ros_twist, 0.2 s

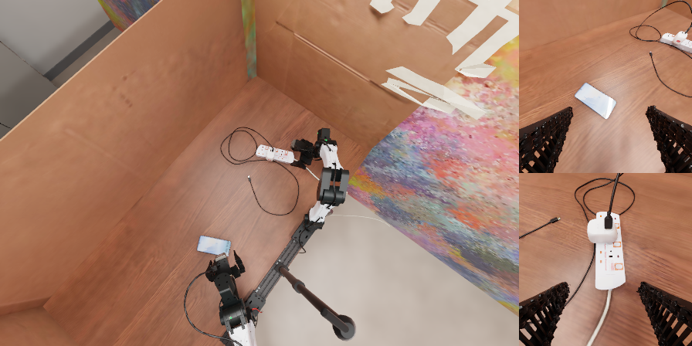R 262 -479 90, 59 26 -76, 39 -92 -1, 93. L 225 109 189, 65 -40 -64, -51 -86 2, 97. Camera 137 -11 1314, 17 -23 -96, -79 -61 1

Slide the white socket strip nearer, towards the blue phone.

right_twist: {linear: {x: -0.002, y: -0.002, z: 0.002}, angular: {x: 0.01, y: 0.00, z: 0.01}}
right_gripper: {position: 0.092}
left_twist: {linear: {x: 0.000, y: 0.000, z: -0.006}, angular: {x: 0.00, y: -0.02, z: 0.00}}
left_gripper: {position: 0.097}
